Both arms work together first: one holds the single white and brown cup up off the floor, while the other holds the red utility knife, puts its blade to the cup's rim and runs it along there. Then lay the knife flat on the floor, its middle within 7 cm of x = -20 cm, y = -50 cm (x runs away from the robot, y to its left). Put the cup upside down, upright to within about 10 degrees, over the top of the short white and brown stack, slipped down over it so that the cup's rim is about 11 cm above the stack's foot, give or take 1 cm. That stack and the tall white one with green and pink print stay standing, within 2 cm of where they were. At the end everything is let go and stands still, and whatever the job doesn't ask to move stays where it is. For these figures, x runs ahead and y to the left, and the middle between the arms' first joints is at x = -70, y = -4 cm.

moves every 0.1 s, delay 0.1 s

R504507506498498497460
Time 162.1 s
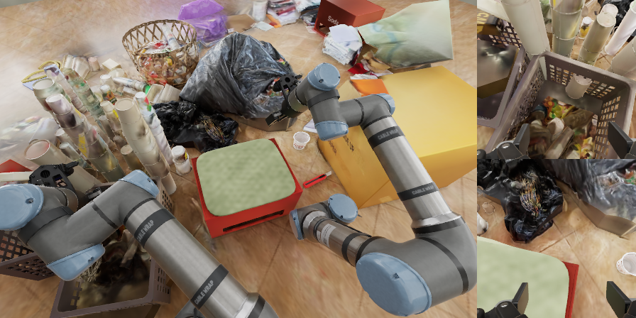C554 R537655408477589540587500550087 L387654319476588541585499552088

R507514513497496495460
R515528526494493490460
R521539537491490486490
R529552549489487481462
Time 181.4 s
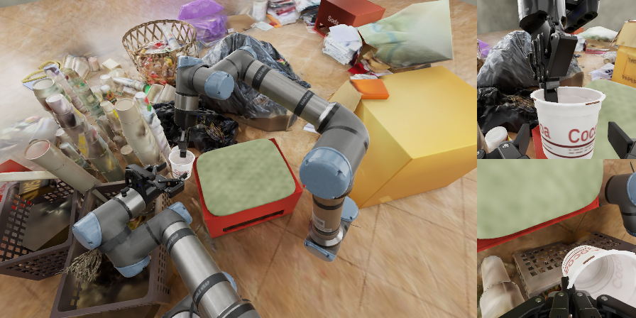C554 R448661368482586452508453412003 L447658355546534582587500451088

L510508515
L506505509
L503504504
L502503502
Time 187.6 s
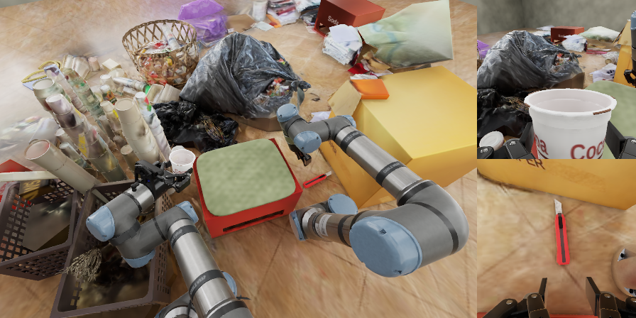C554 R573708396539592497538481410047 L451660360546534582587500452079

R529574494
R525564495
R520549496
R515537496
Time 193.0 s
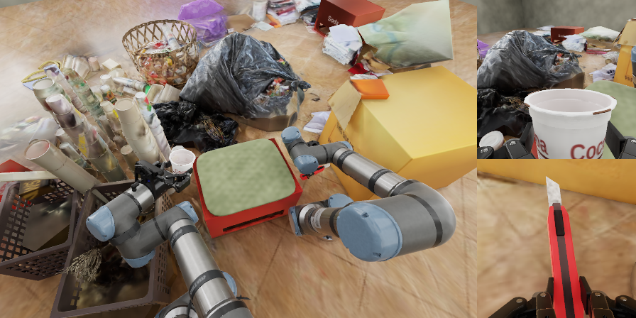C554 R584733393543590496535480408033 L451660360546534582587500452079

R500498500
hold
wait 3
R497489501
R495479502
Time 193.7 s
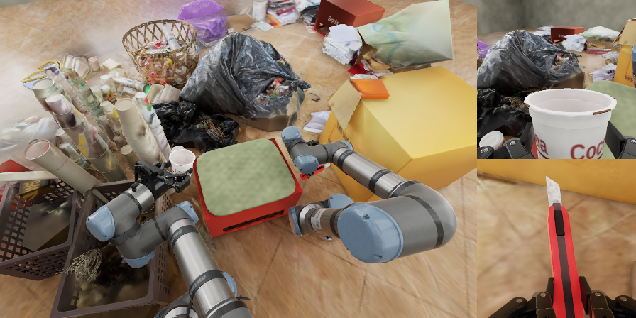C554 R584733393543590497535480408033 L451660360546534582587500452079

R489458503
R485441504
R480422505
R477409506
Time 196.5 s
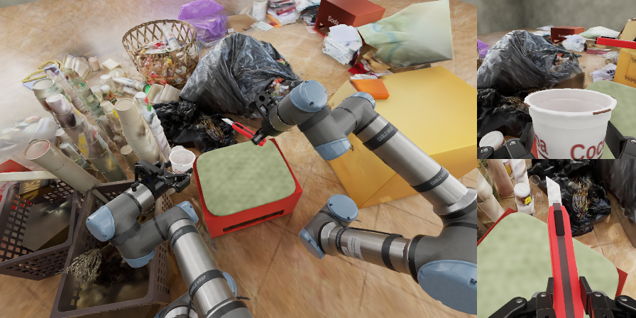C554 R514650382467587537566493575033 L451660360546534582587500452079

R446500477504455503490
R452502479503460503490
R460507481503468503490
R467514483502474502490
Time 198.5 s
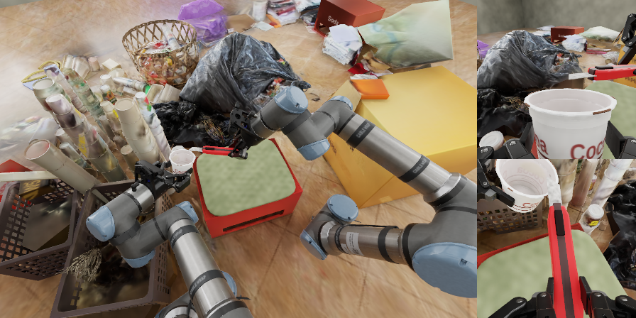C554 R491657371447584513509490599033 L451660360546534582587500452079

R499509495
R501506491499503499490
R503503488499506498490
R504500481498510497490
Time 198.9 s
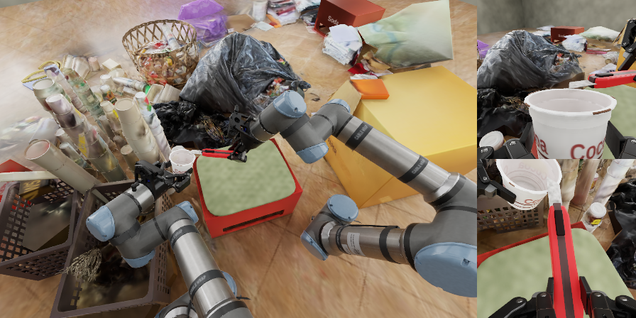C554 R491659369447584513510490599033 L451660360546534582587500452079

R505497476498513496490
R505494470497516495490
R504491466497518494490
R502490463497520494490
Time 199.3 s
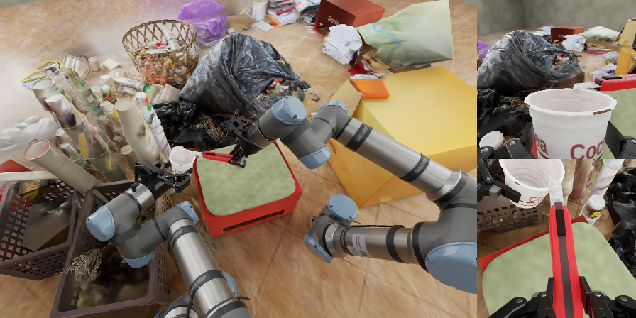C554 R492659364451586517519492598032 L451660360546534582587500452079

R501489461497521494490
R498489461497521494490
R496488460497521494490
R493488461497521493490
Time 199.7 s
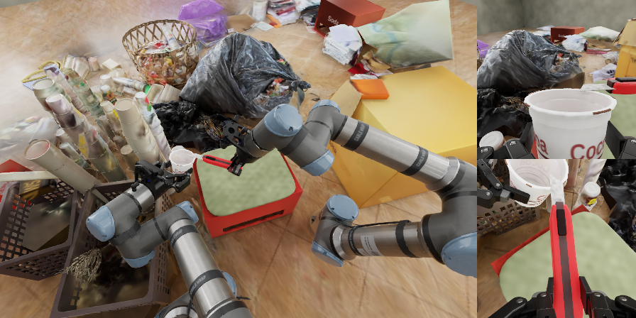C554 R492657355459589522535493593032 L451660360546534582587500452079

R490487461497521493490
R487487462497521493490
R485487463497521494490
R482487464497522494490
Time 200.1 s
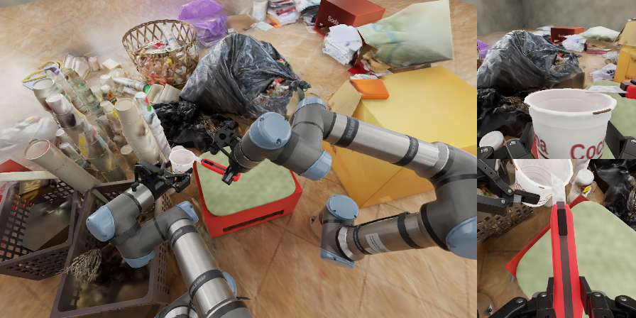C554 R490654346469591526550493586032 L451660360546534582587500452079

R480487465497522494490
R478487467497522494490
R476488469496521493490
R475488471497521493490
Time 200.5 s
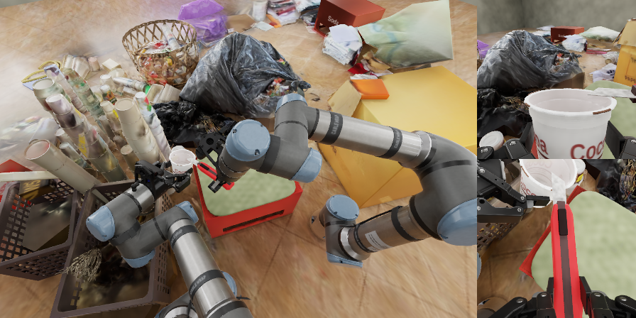C554 R485651337478594528565492576032 L451660360546534582587500452079

R474489474497520494490
R475490477497518494490
R476492481497516495490
R481494486498513496490
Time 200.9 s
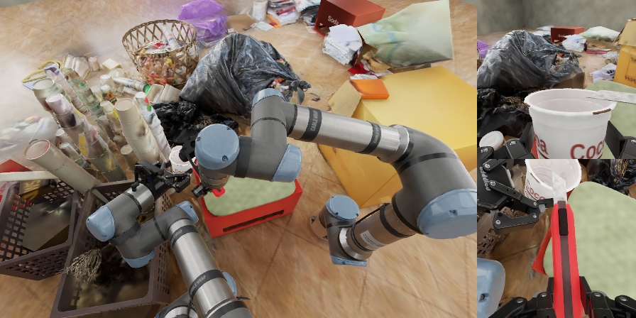C554 R479648331488595528576491564032 L451660360546534582587500452079

R485495490499510497490
R491497493499507498490
R494498496500504499490
R497499498
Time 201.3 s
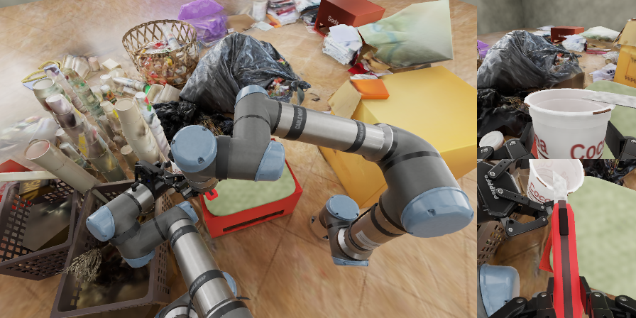C554 R475647328493596527581489558032 L451660360546534582587500452079

R499499499
hold
hold
hold
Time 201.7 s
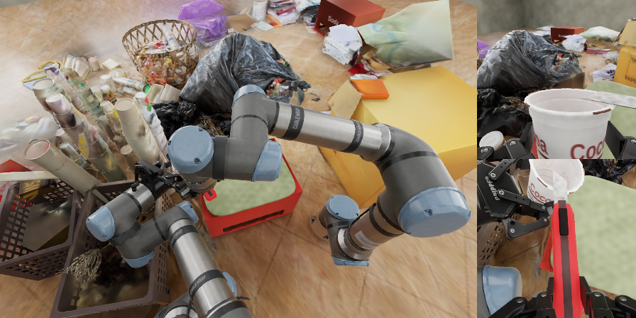C554 R475647328494596527582489556032 L451660360546534582587500452079

R505492504
R511485509
R519480519500502500490
R525477528500503500490
R532485542500508500490
R537493553500512499490
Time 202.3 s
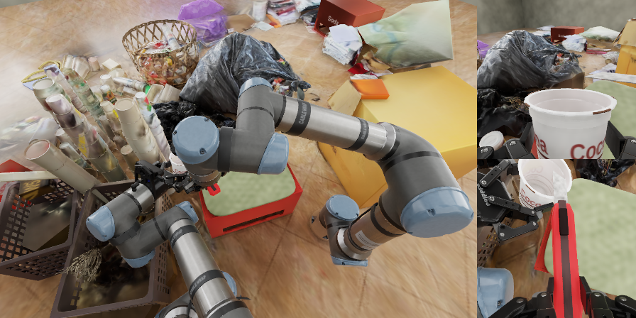C554 R478643332495596528583489555032 L451660360546534582587500452079

R544503568500517499490
R550510579500521498490
R554514587500524498490 L500500500498499498490
R557516592500525498490 L500500500497498496490
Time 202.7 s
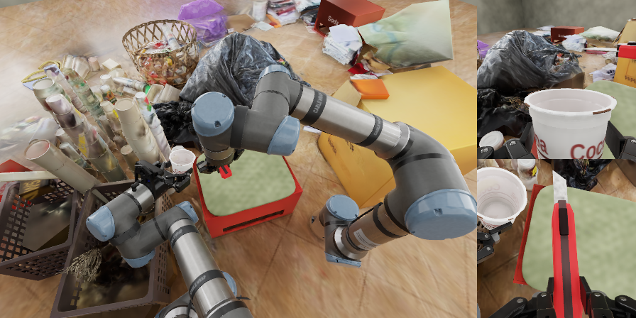C554 R488642347499596528589488544032 L451660360546534582587500452079

R558517594500526499490 L499500500494496490490
R559518595500526499490 L500499500491493485490
R559518595501527499490 L500499501487490477490
R560518595501527498490 L500499500484488471490
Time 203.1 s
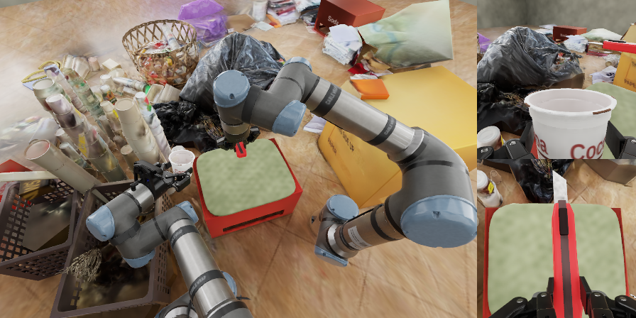C554 R499646367505596528595487527032 L450661360545534582588494454079

R560518595501527498490 L500499500480485464490
R560518595501527498490 L500499500477483459490
R560518595500527498490 L500499500474481453490
R560518595500527499490 L500499500472479449490
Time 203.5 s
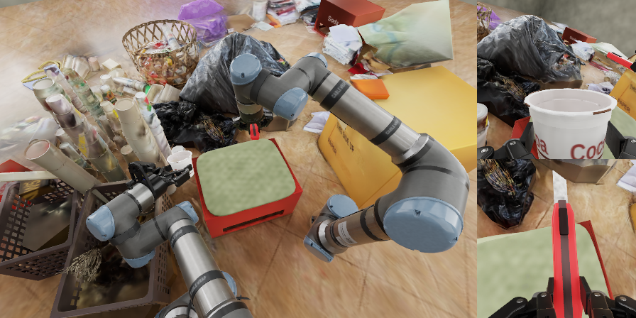C554 R515650393514596526599485502032 L450661360545535582587461469079

R560520595500527499490 L500499500470477445490
R560522595500527498490 L500499500468475442490
R559530593501528498490 L500499500466474439490
R558538590501529498490 L500500500465473437490
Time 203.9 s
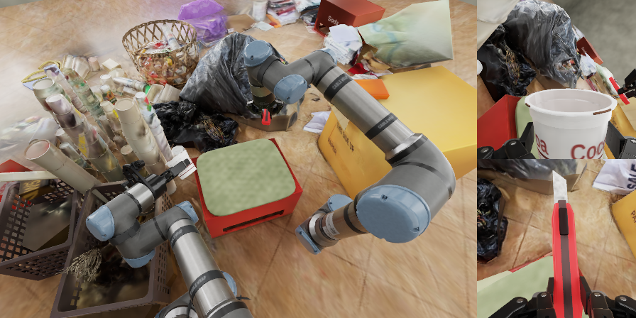C554 R529655415521595522597484480032 L450660360545534582563422498079

R555551583501530498490 L500500500464473436490
R552563577501531498490 L500500500464473435490
R547576566500530498490 L500500500464473436490
R542586556500530498490 L500500500465474436490
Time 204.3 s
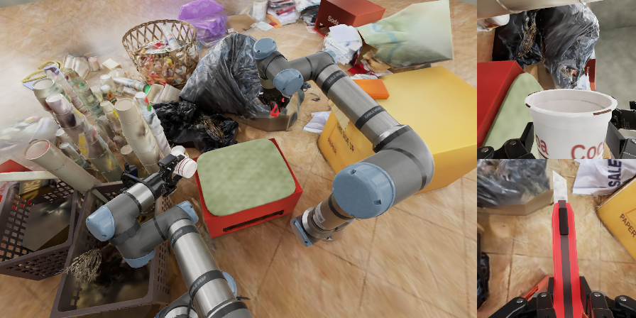C554 R541666436527595517588483456032 L450660360545534582511406533079

R536596545500529498490 L500500500466474438490
R531602536501529498490 L500499500467475439490
R528606529501528498490 L500499500468476443490
R526608525501527498490 L500500500470478446490
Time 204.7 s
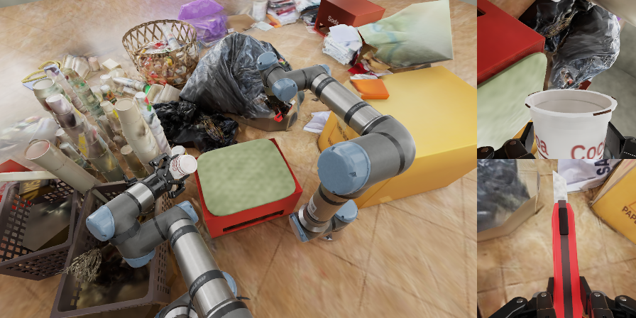C554 R550688448532594510575481436032 L450660360545534582456428554079

R523609521500524498490 L500500500472480451490
R521610519500521499490 L500500500475481455490
R518606514500515499490 L500499500478484461490
R516603510500510500490 L500499500481486466490
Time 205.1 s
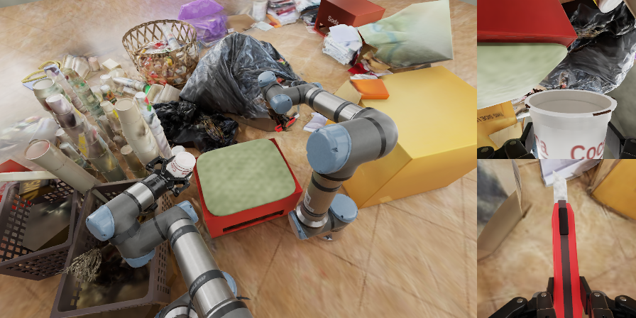C554 R555714454535594504560481422032 L451661360545534582424467556079

R513592507500506500490 L500499500486489474490
R511582505500503500490 L500499500489492480490
R508568503 L499499500493494487490
R506557502 L499499500496497492490
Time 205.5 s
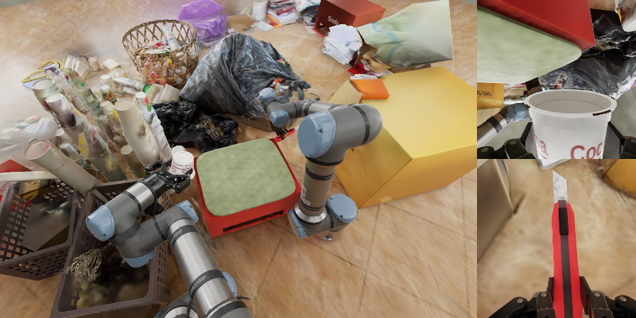C554 R559736456535594502555481419032 L451660360546534582414494550079

R504545500 L499499500498498496490
R503536500 L499500500
R502528499 L500499501
R502523499
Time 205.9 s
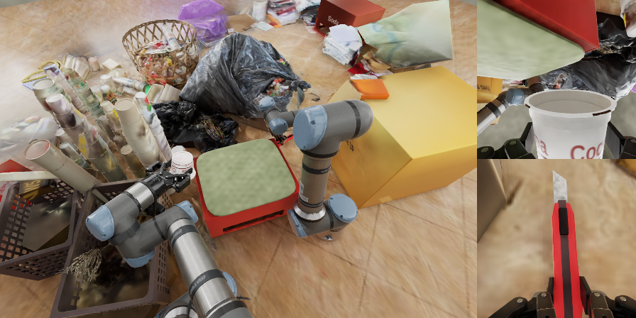C554 R559747457535594502554481418032 L451660360546534582413500549079

R501516499
R501510500
R501506500
R501503500
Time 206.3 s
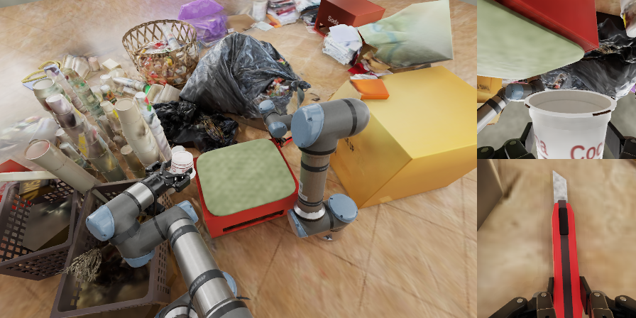C554 R560752457535594501554481418032 L450660360545534582412500548079

R501502500
R501502499
R501501499
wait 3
R501500500500500500540
R501499500500500500540
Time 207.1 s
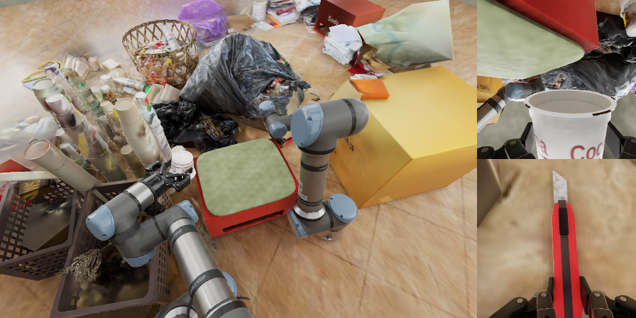C554 R560753457535594501554481418032 L451660360545534582412500548079

R500488500500500500540
R499477500500500500540
R497454499500500500540
R495435499500500500528
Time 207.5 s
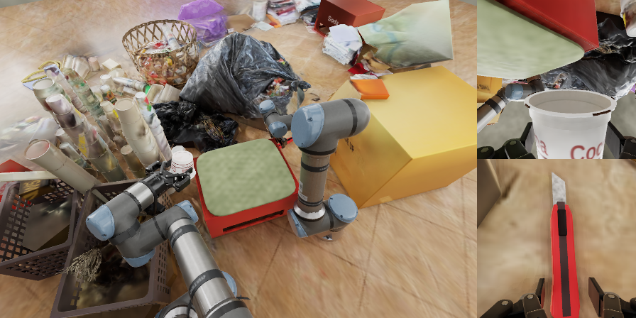C554 R560751456535593501554480418061 L451660360545534582412500548079

R493415497500500501514
R490401495499499502510
R487392493496498506506
R484387492494497508500
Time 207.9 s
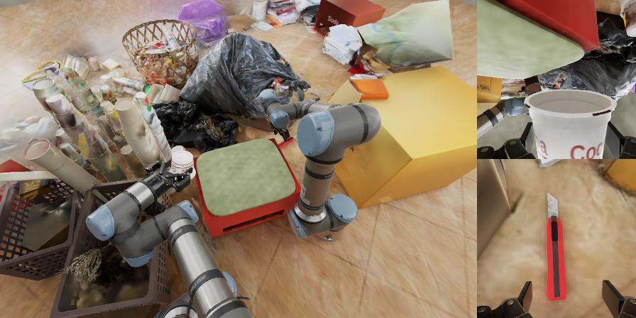C554 R559733456535594501555480419081 L451660360545534582412500548079

R482385490492496511500
R481384490491495512500
R479384488490495514500
R478384486490494514500
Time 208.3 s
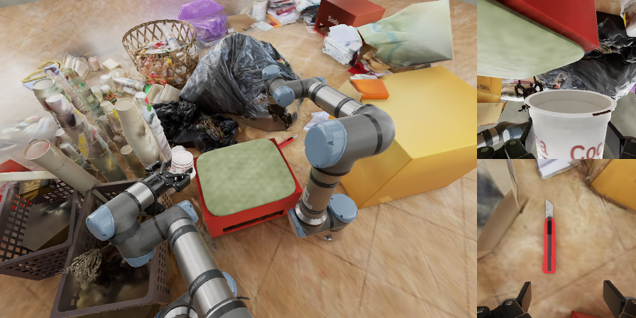C554 R554706454528596496559480422082 L451660360545534582412500548079

R472387480489494515500
R466389475489494516500
R456398464488494517500
R447406456487493517500
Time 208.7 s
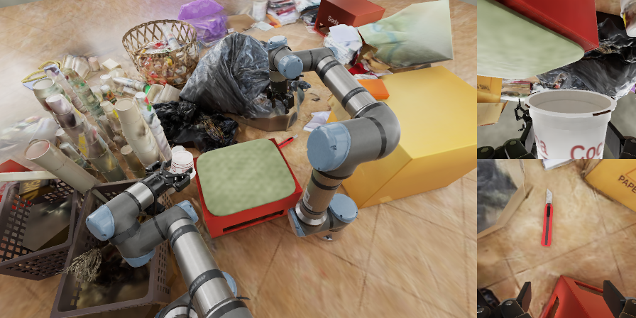C554 R548679451516598488565480427082 L451660360545534582412500548079

R437421445487493517500
R428434437487493517500
R422451430488493517500
R418464425488494516500
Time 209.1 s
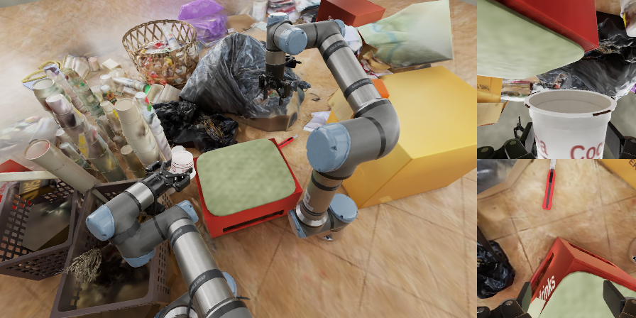C554 R534659439503597478571482432082 L451660360545534582412500548079

R416475422488494515500
R415480420489494515500
R414484419489494514500
R414486418489494514500
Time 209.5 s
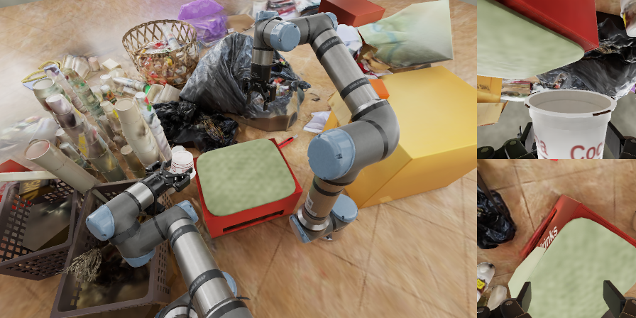C554 R517653423493595469576485437082 L451660360545534582412500548079

R414487418489495514500
R414488417489495514500
R414488417489495514500
R414489418489494514500
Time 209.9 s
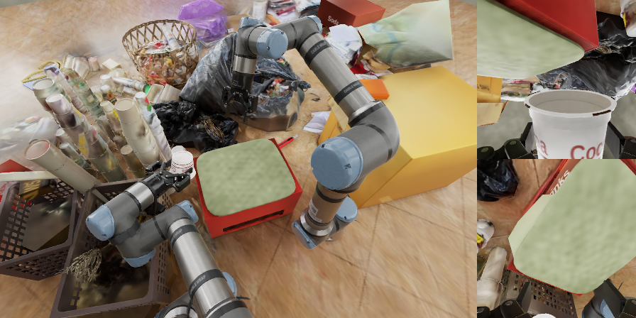C554 R493650402483590459581489443082 L451660360545534582412500548079

R415489419489494514500
R417490421489494514500
R423491426490495513500
R429491432491495512500
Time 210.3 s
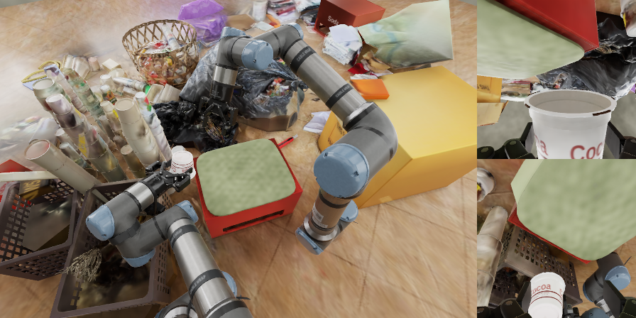C554 R475647385476584452584494447082 L451660360545534582412500548079

R440493442492496510500
R449494450493497508500
R461495462495498506500
R471496471496498505500
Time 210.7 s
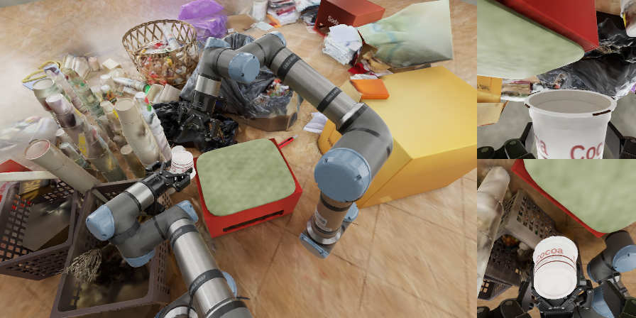C554 R458645368469577444587498450082 L451660360545534582412500548079

R481497481497499503500
R489498488
R494499493
R497499496
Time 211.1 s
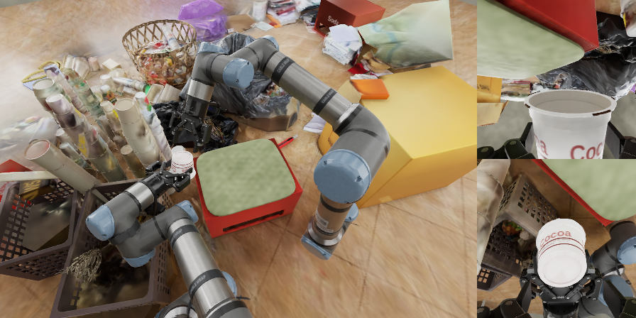C554 R452645363468575442587500451082 L451660360545534582412500548079

R498500498
R499500499
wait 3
R496509496
R493519493
R492528490
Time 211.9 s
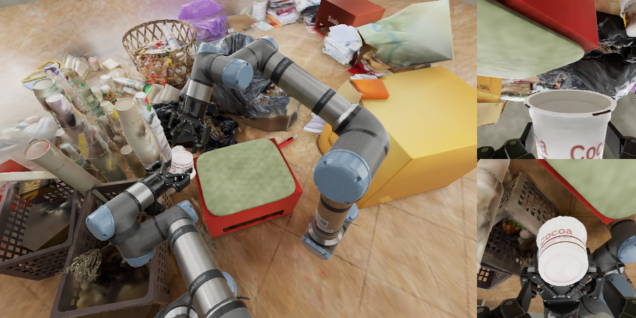C554 R452645362468574441587500451082 L451660360545534582412500548079

R491535488
R493532489
R495527490
R497519493
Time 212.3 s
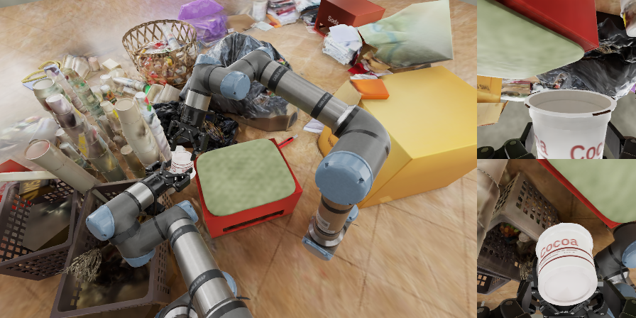C554 R450653360468574441587500451082 L451660360545534582412500548079

R498511495
R499506497
R500502498
hold
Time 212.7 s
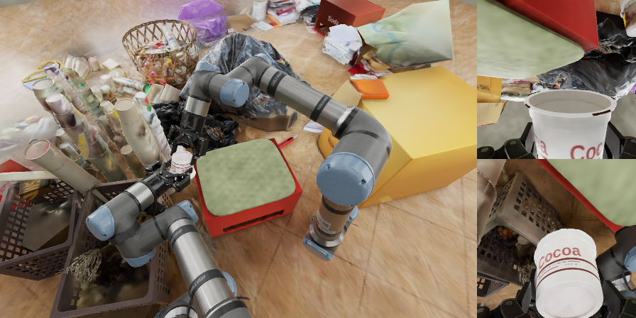C554 R449656359468574441587500451082 L451660360545534582412500548079

hold
hold
hold
R500499499501500500460
R500499500501500500460
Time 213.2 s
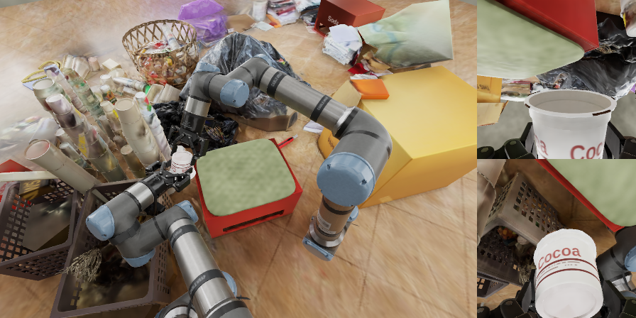C554 R449657359468574441587500451082 L451660360545534582412500548079

R500500500501500500460
hold
R500500500500499500460
R500500500500499500460
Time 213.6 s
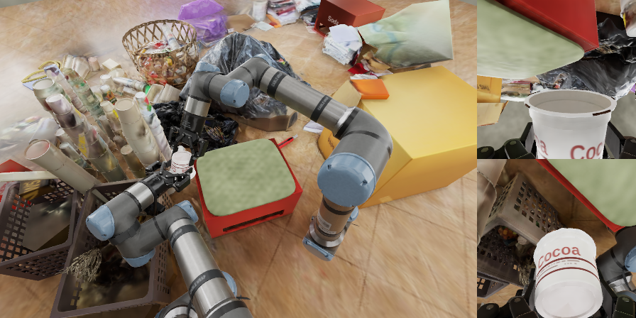C554 R449656358468575442587500451072 L451660360545534582412500548079

R500500500500499500460
hold
hold
hold
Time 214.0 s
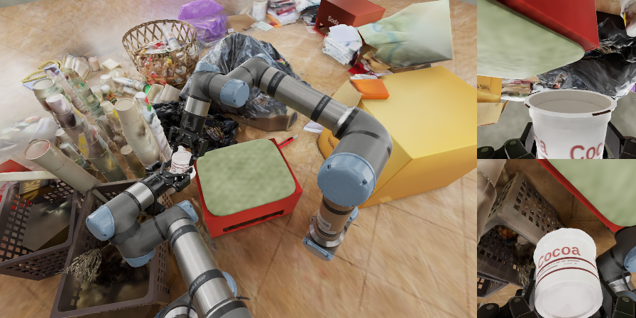C554 R449656358468575442588500452072 L451660360545534582412500548079

hold
hold
hold
L500501500500500500514
L500501499500500500509
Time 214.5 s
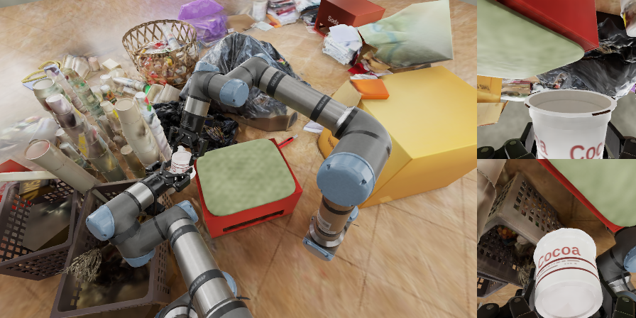C554 R449656358468575441588500452072 L451660360545534582412500548079

L495498492500500500509
L491494484500500500509
L485489472500500500506
L480483463
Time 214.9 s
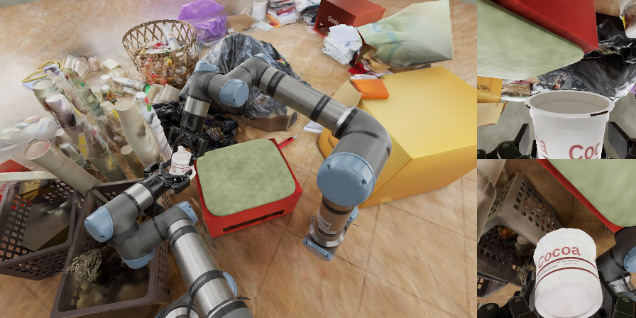C554 R449656358468575441588500452072 L450660359545534582412500548088

R498501510501504499490 L478481461
R497501520501507498490 L479481461
R493502541502513496490 L483484468
R490503559503519495490 L487487475
